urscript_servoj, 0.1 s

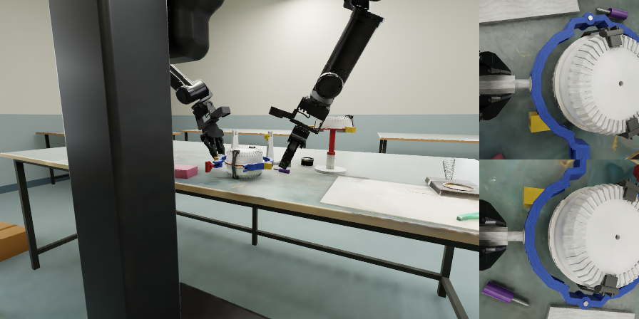R joints 92 -134 -34 -99 -37 0 21, 323 -199 47, -9 41 -91, 97 23 1, 21. L joints 101 143 51 -100 39 16 -25, 333 82 51, -13 -42 -90, -96 29 0, 21. Camera -479 -451 212, 87 47 -18, 47 -88 0
servoj([1.6099, -2.3355, -0.5850, -1.7221, -0.6433, -0.0042, 0.3718]) # right
rq_move(205) # right
servoj([1.7632, 2.4928, 0.8852, -1.7383, 0.6817, 0.2733, -0.4286]) # left
rq_move(205) # left

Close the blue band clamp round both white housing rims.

servoj([1.6097, -2.3319, -0.5847, -1.7335, -0.6471, 0.0062, 0.3623]) # right
rq_move(255) # right
servoj([1.7655, 2.4944, 0.8860, -1.7446, 0.6889, 0.2889, -0.4198]) # left
rq_move(255) # left
